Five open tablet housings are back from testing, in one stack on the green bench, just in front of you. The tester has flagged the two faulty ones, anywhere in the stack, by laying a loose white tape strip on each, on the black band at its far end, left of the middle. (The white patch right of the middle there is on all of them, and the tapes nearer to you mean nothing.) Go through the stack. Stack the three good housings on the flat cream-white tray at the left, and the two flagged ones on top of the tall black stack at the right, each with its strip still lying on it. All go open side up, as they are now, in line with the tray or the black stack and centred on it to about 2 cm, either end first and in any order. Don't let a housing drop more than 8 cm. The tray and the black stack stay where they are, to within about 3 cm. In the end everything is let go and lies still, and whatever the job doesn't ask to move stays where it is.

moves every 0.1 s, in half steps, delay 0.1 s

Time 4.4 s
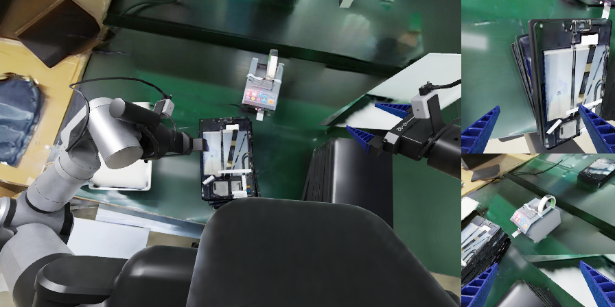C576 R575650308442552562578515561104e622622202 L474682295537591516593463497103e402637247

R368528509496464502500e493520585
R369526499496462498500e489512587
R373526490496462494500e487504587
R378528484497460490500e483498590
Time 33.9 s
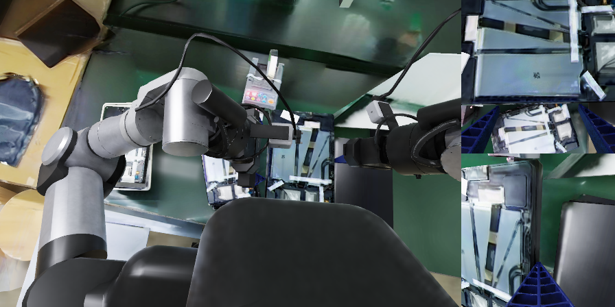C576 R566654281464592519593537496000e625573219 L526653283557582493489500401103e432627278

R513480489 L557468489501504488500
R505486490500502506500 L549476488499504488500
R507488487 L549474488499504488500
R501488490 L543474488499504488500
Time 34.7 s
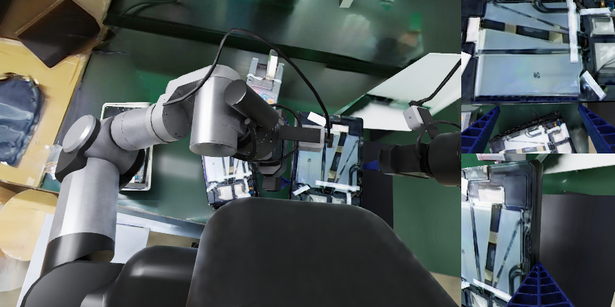C576 R578651276465592520593537493000e624568207 L537651280559580491485500401103e442624282

R501500488498502506500 L545486486501504488500
R503502488498502506500 L547488486499502488500
R503502488 L547490486499502488500
R499502490 L543488488499502490500
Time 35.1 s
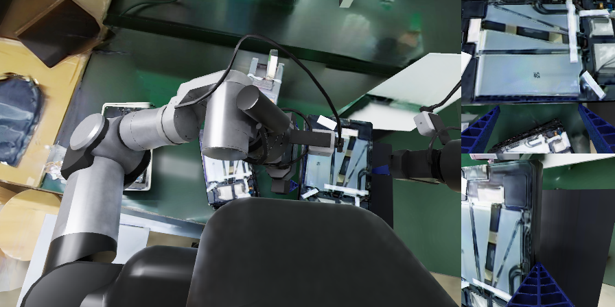C576 R582652274466592520593537492000e623567204 L542652279560579490484500401103e445625282

R497504490500502506500 L541490489499504490500
R499506488500502506500 L545490486499504488500
R501508486498502506500 L545492484499502488500
R495506490498500506500 L541490487499502490500
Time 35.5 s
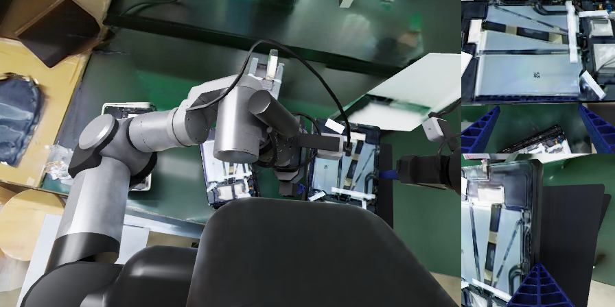C576 R586654272466592521593536490000e622566201 L546653277561578489482500402103e448625282

R495504490498500506500 L541492487499502490500
R499506488500502506500 L545492486499502488500
R501508486501502508500 L547492484499504488500
R495506488499500508500 L541490487499502488500
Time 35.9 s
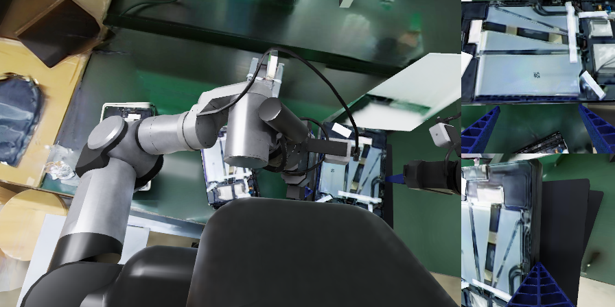C576 R591656269466592521592537489000e621566199 L551656275562578488481500402103e451627281

R495504490498500506500 L541490487499502488500
R497506488498500506500 L545490484497502488500
R501508486498502506500 L547492482497504488500e518492503
R495506490500502506500 L541490487499502490500e512488505
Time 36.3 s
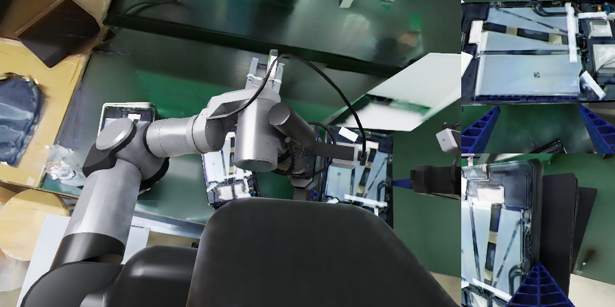C576 R595658268467592521592536488000e621565197 L555658274563577487480500402103e454628280

R493506493501500508500 L539488487499502490500
R497506490501500508500 L543490484499504488500
R501508488498502506500 L549490482499504488500
R493506491498502506500 L541488485499502490500
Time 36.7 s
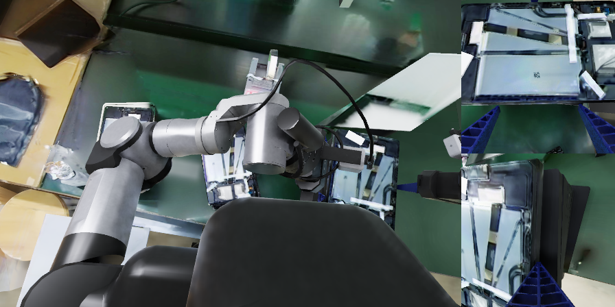C576 R599660266467592522592537487000e621565196 L560660273564576486479500402103e456627281

R493506491498500506500 L541488485499502488500e512486505
R497506490501500508500 L545488482499504488500e513484507
R497508490501502508500 L547490482499504488500
R495506492498502506500 L543486484497502488500
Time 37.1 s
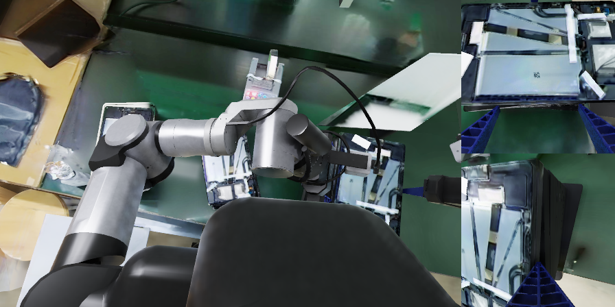C576 R604662264467592523592537486000e620565195 L564662271564575486478500403103e458626281

R484506497498500506500 L531488487497502490500
R476510500499498508500 L523492488499502490500e500490504
R476514500498498506500 L519496490499502492500e497488506
R480512500 L515494493499502492500
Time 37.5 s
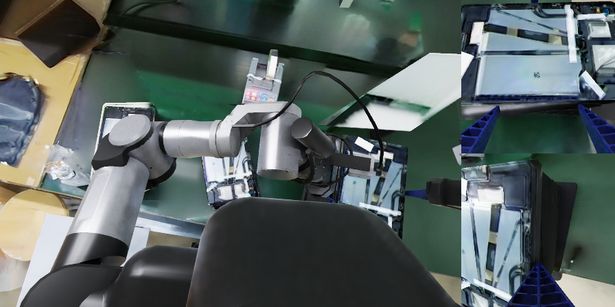C576 R606664263467592523592537484000e620565195 L566664270565575485477500403103e459626281

R484508499 L513494493500500494500
R488506501500498504500 L509496493
R492504501 L506500496498500496500
R496502500500500500500 L502502498498500498500e497486506
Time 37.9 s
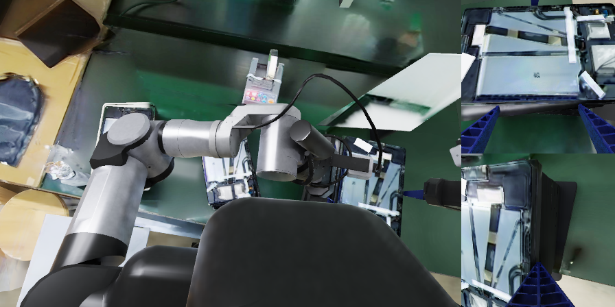C576 R606666263467592522592537485000e621566196 L566665270566574485477501403103e459624282

R500500500 L498502498e495482508
R504498500 L494504500500500502500
R510492499 L488498501
R514488497 L484488503
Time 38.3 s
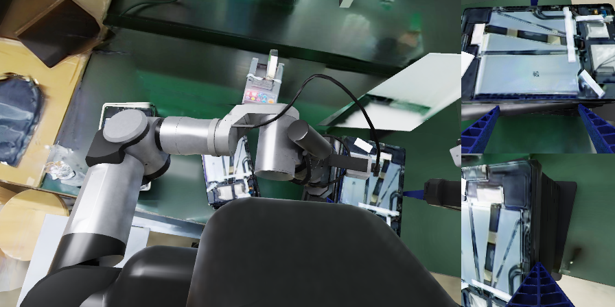C576 R607666262467592522592537485000e621565195 L565665270565574485477500403103e457622283

R514466499 L486466503
R514448499 L488448503
R507442507 L485440509502500502500
R499444512 L479442514503500508500
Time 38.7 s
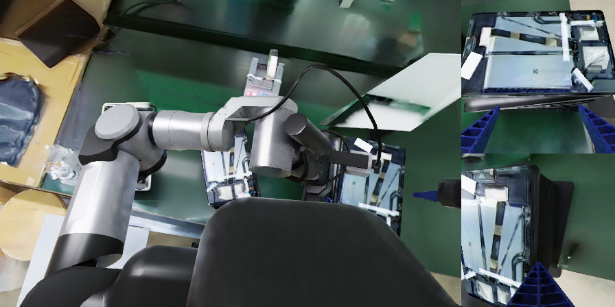C576 R609659261467592522592537484000e620564193 L563659271565575485477499403103e456619284

R487446515 L469444517503500510500
R481446514 L463448519503500508500
R485468509 L475470512
R494488504 L494488502
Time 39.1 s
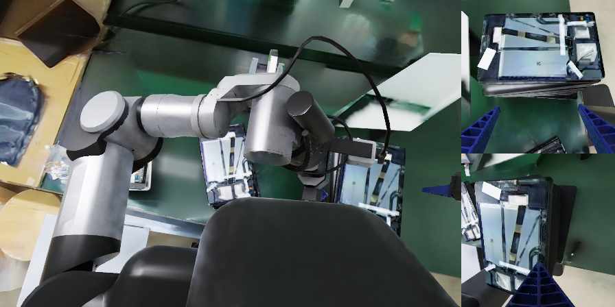C576 R607649263467592522592537484000e619563191 L557649274560578485477499403103e455611286

hold
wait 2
L496502502498496500500e496504500
L489506513494488498500e484514497
L474516526486476499500e467532493
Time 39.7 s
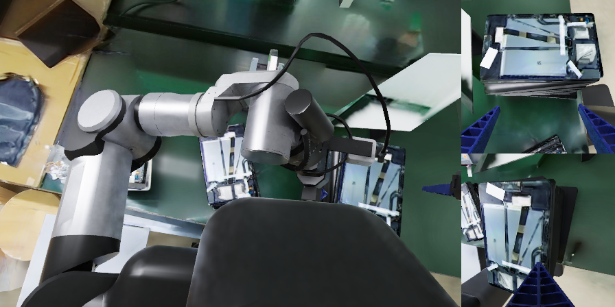C576 R606648264467592522592537485000e618563191 L555648275561578486481498402103e452613286

L461526539478464498500e451548486
L448536546474454498500e438560479
L432546554470444498500e427568468
L416558553466438499500e418572455
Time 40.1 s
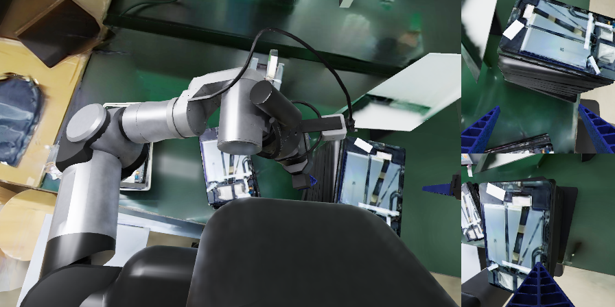C576 R606648264467592522592537485000e618563191 L547653283565576492508483402103e443621283

L400570552464432501500e411572441
L383580546462428505500e410568429
L373586536462426507500e409560417
L362590525465426509500e410548409
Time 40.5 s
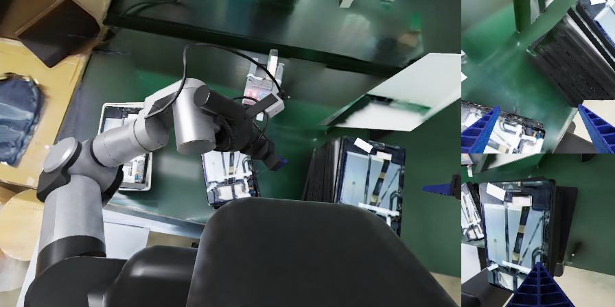C576 R606648264467592522592537485000e618563191 L526668294564577505553461425103e426634271

L356590510467428511500e416538403
L355584496469432513500e424526402
L360576483473436514500e432514405
L372566476479442516500e441502413
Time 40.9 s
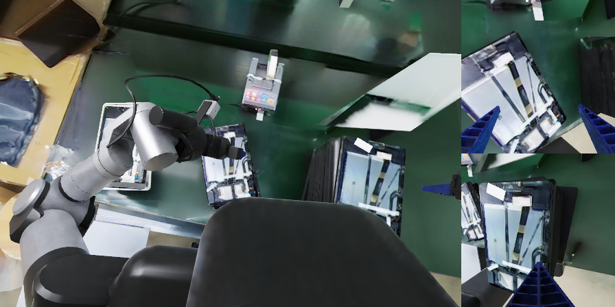C576 R606648264467592522592537485000e618563191 L494687295549585518586455478103e408641251

L387554471483452513500e452496424
L407540469485462511500e463492437
L430528476489472509500e474492454
L459516485495484506500e486494473
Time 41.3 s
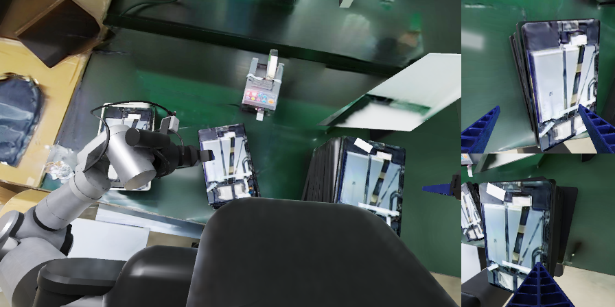C576 R606648264467592522592537485000e618563191 L476695291537590521592461506103e401641239

L481508493498494504500e493498489
L496502496
hold
hold
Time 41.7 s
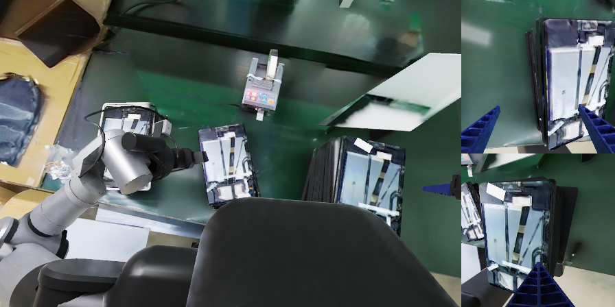C576 R606648264467592522592537485000e619563191 L472696290534592521592463511103e399640236

hold
R473502512504488500514
R446504524508474497508
R456504522506478498505
R456504522506478500505
R446504526508474499507
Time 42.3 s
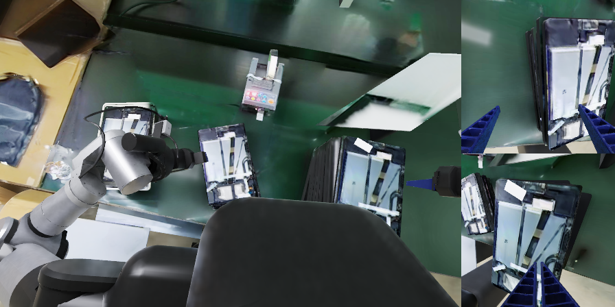C576 R598649267465591521593537498008e620564194 L472697289534592521592463511103e399640236

R458502522508480499500
R458502522508478497508
R444506527508472497507
R453504520506480500500
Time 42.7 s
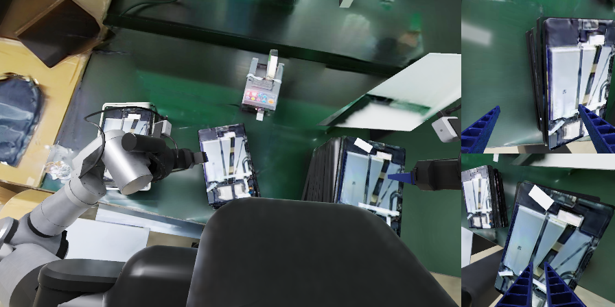C576 R588650272462590519592535515018e622566200 L472697289534592521592463511103e399640236

R458502522506480498508
R446504528508472497508
R455502520506478500500
R457502520508480499507
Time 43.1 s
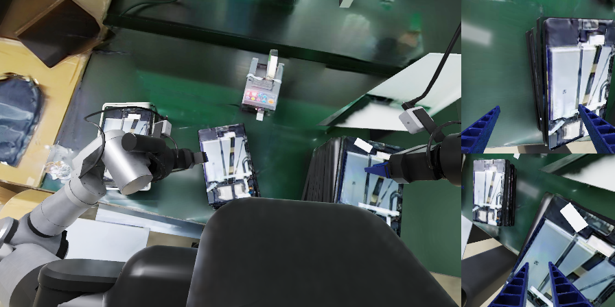C576 R578650276460590517589534532027e624569208 L472697289534592521592463511103e399640236

R444504527510472497507
R455504520506478500500
R458504522506480500508
R446506526508474497508
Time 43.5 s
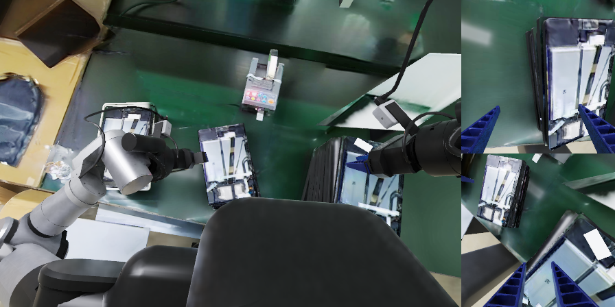C576 R569651280458590515583531547035e625571216 L472697289534592521592463511103e399640236

R455502520506480500500
R459508519506478500508
R450516524510472497507
R440522523510466497511
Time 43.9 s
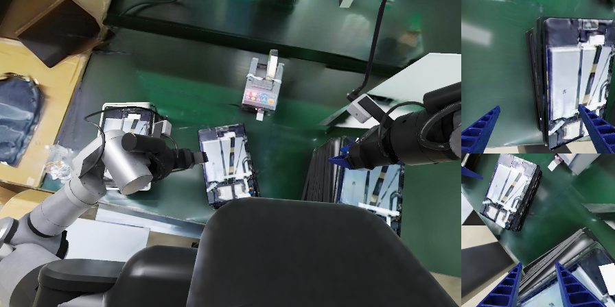C576 R558653285457590511572527564048e623575228 L472697289534592521592463511103e399640236

R444526523510466499508
R449536520510466499511
R453544518510468499508
R457552512508468497511
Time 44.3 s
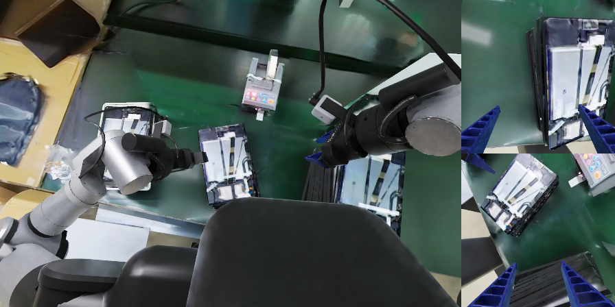C576 R547660289456589507555520581061e620581241 L472697289534592521592463511103e399640236

R459554511508468497508
R461558509508468499511
R463560509508468499508
R462560507508468497511
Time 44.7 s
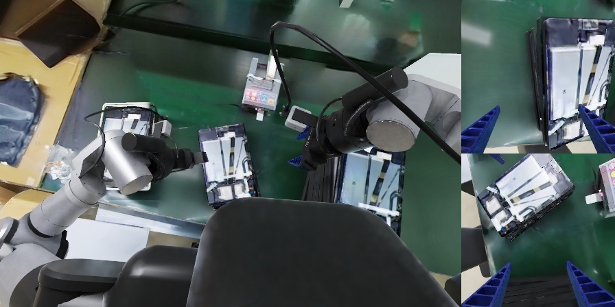C576 R539671291456590502534514593075e615588251 L472697289534592521592463511103e399640236

R461558509510468497508
R461560509510468499511
R463560509508468499508
R480538504504482498505
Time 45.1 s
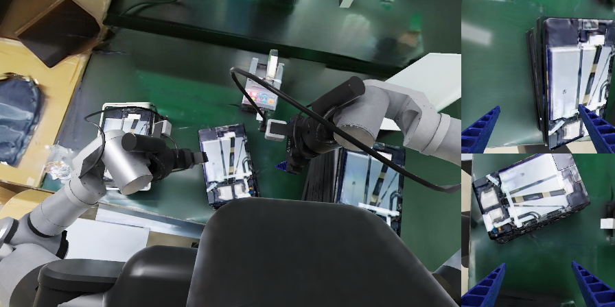C576 R532681293457590499514508599087e610594258 L472697289534592521592463511103e399640236

R482532505504484498508
R479536508506480500507
R476538504504480500500
R488524503502490500500
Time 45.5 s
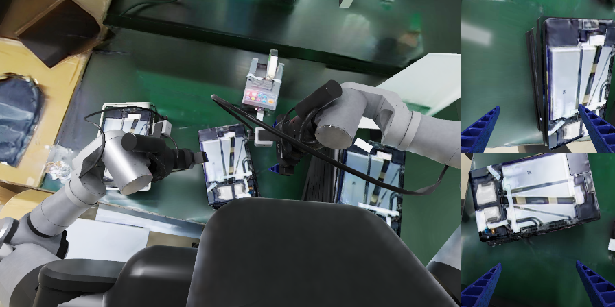C576 R527688294458591496500504600096e605599262 L472697289534592521592463511103e399640236

R490520503502492500507
R490520505504490498507
R488520501504490498505
R490516503502490500500
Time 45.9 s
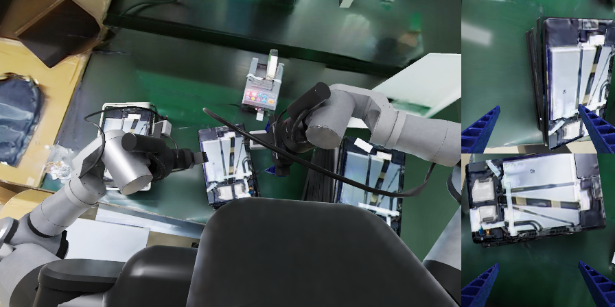C576 R525692295459591495493502600102e602602264 L472697289534592521592463511103e399640236

R492514503502492500500
R494514502
R496512500502496500500
R496512500502494500500
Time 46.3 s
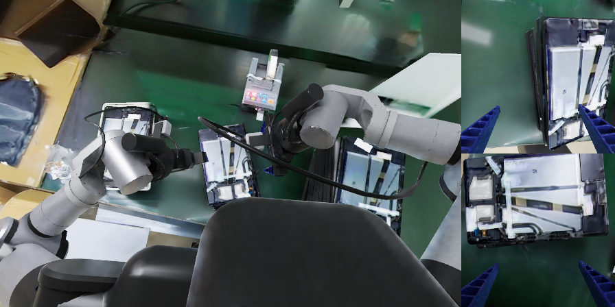C576 R523694295460591494488501599103e600604266 L472697289534592521592463511103e399640236

R494512500502494500500
R494510500
R498506500
R500504500
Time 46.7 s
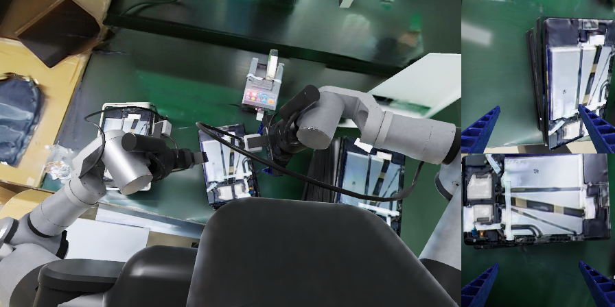C576 R522695295460591494486500599103e599605266 L472697289534592521592463511103e399640236

hold
hold
hold
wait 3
R500506500 L502506502500500500460
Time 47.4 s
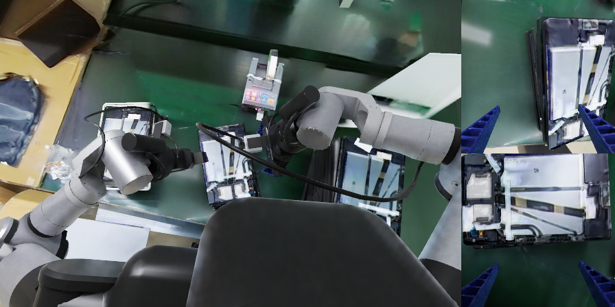C576 R522696295460591494485500599103e599605266 L472697289534592521592463511103e399640236

R498512500 L504510502500500500460
R498516500500498500500 L506514502500502498460
R498516500 L508514501500502498460
R498514500 L506516500500500500460
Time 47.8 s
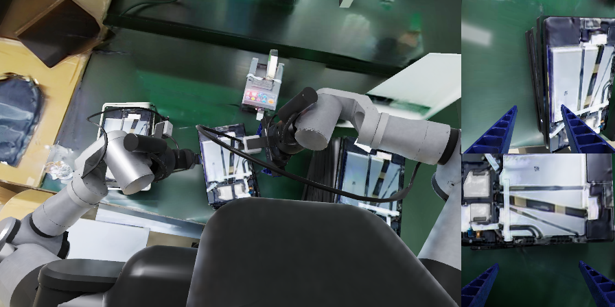C576 R522698295460591494484500599103e599606266 L473699289534592521592463510051e400641235

R498514500 L508514501500500500460
R498514500 L508514501500502498473
R498516500 L508514501500502498490
R498514500 L506514502
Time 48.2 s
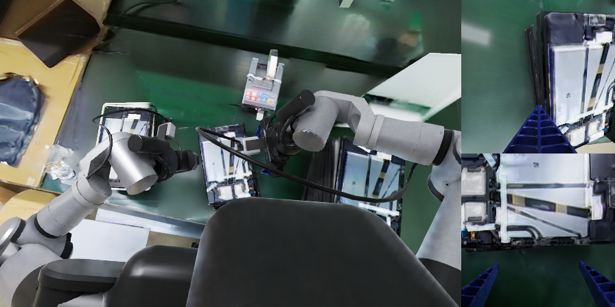C576 R521701295460591494484500599103e598608267 L474702289534592521592463510000e401642235

R498514500 L506514500
R498518500 L506518502
R498524498 L506524502
R498524498 L506524500
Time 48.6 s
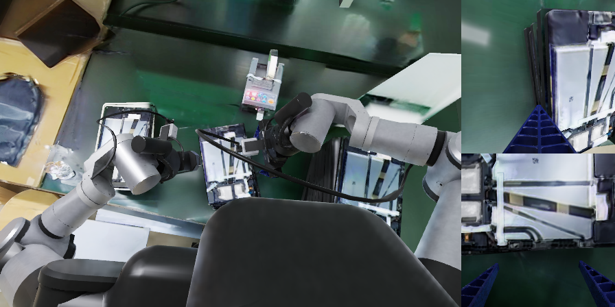C576 R521704296460591494484500599103e597610267 L475705290534592521592463510000e402643235

R496522498 L506522500
R490514499 L512514501
R486508497 L516508503
R478498498500498502500 L523498506502502498500
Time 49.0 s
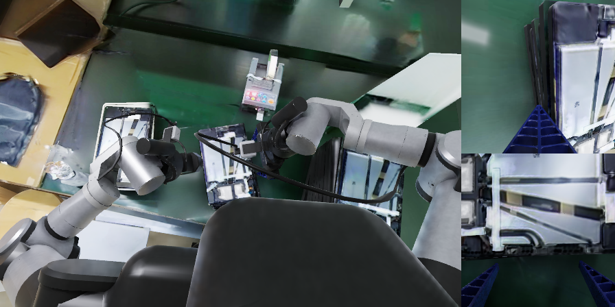C576 R519708295460591494484500599103e595612267 L477709289535592520592463510000e403645234

R476492496500498504500 L523494506502502496500
R482490499 L516494505
R474488498500498506500 L522492504502502494500
R468484497501498508500 L529488506503502492500
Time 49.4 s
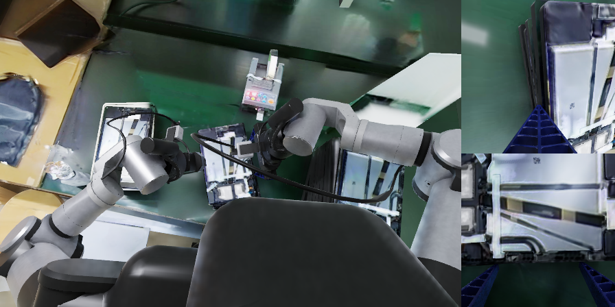C576 R518708295460591494484500599103e594613268 L478708290534592520593463509000e405646235

R461482495501498510500 L533486505503502490500
R461478495501498510500 L533482505503502490500
R463474495501498510500 L530478504503502490500
R463462495501498510500 L530466504503502490500
R463452495501498510500 L530454502503502492500
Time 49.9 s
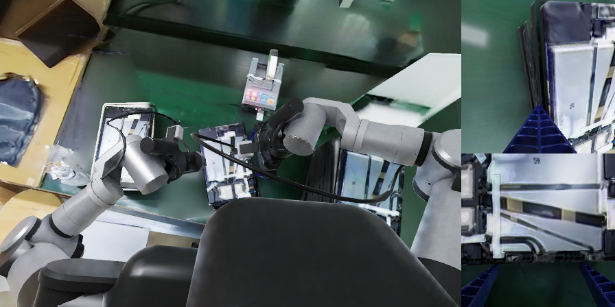C576 R518707295460591494484499599103e594612268 L478708290535591521592463509000e405646235

R463442495499498510500 L528446504503502492500
R463438495499498510500 L528442504503502492500
R464454497501498510500 L528458504503502492500
R463472495501498510500 L528476504503504490500
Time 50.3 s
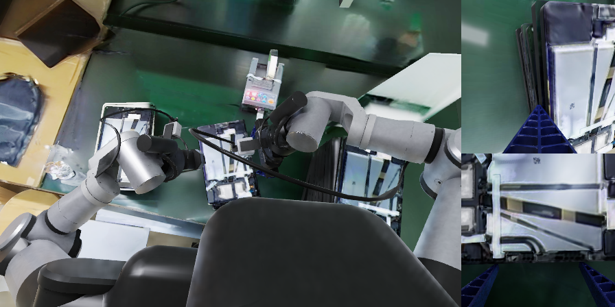C576 R518700295460591494484500599103e595609268 L478701290534592521593463510000e404644237

R463480493501498508500 L530484502501504490500
R465480493501498508500 L530486502501502490500
R465482495501498510500 L530486502503502490500
R463484493501498510500 L530486502503502490500
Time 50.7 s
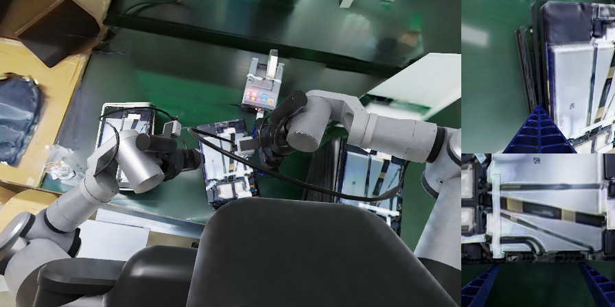C576 R518700295460591494484500599103e596608268 L478700290534592521593463509000e404644238

R463482493501498510500 L530486502503502492500
R463482495501498510500 L528486504503502492500
R463482495501498510500 L530484502501504490500
R463482495501498510500 L530484504501504490500
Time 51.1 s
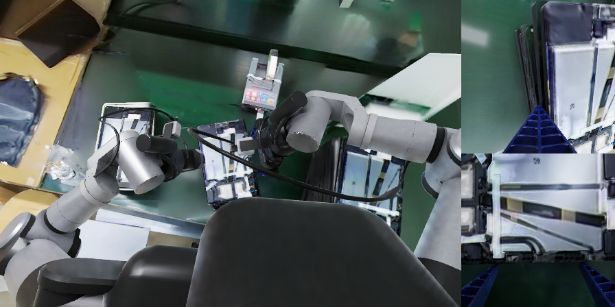C576 R518700295460592494484500599103e596608268 L478700290534592521593463509000e404644238

R463482495501498510500 L530484504503502490500
R463482495501498510500 L528484504503502492500
R463482495501498510500 L528484502503502492500
R463482495499498510500 L530486502503504492500
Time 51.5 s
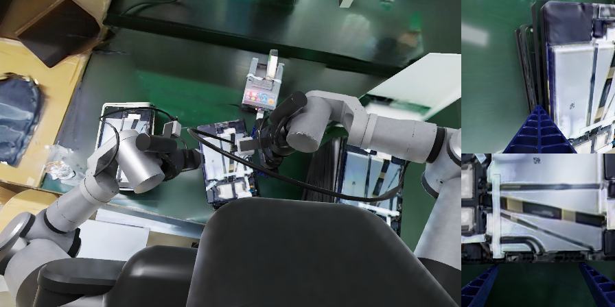C576 R518700295460592494484500599103e596608268 L478700290534592521593463510000e404644238

R463482495499498510500 L530486502503504490500
R463482495501498510500 L528486504503502490500
R463482495501498510500 L528486504501502490500
R463482495501498510500 L528484502501502490500
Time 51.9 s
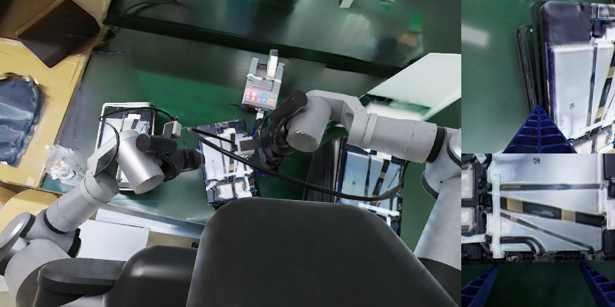C576 R518700295460591494484500599103e596608268 L478700290534592521593463509000e403644238

R463482495501498510500 L530484504503502492500
R448460496499498514500 L515464507503504492500
R432438500499500516500 L499444510503506492500
R406424506500504522500 L472432520503508492500
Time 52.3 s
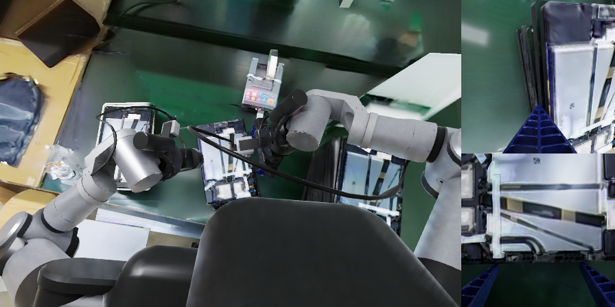C576 R516697295459591493485500599103e595607268 L476698290535592520593463509000e402642238

R388422505498506528500 L454432522503510492500
R378420506498506530500 L442436523501510492500
R378420510500506530500 L440438525501508492500
R379418512501506532500 L440438525501508492500
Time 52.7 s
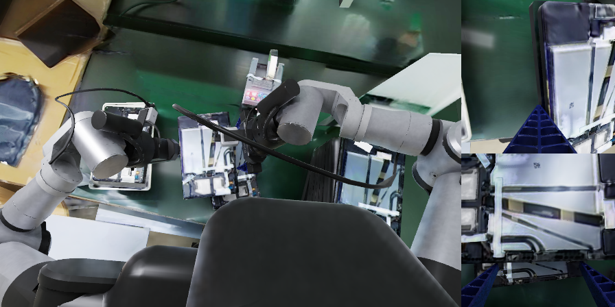C576 R500686297448585495491500600103e591606271 L459685294536592517593463502000e393630237

R380416510501506532500 L440438525501508492500
R404432506502504526500 L463454517501506492500
R426448502502502520500 L487472509501502492500
R438458499501500516500 L498480504501504492500
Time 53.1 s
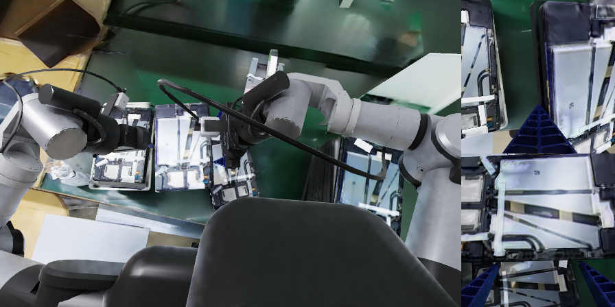C576 R487678299439579497495500600103e586606273 L447677298536592517593463499000e388622235

R438456501501500518500 L497478506501504492500
R438454501501500518500 L497478506499504492500
R440456499501502518500 L498480504499504492500
R440460499501502518500 L498484506501504492500
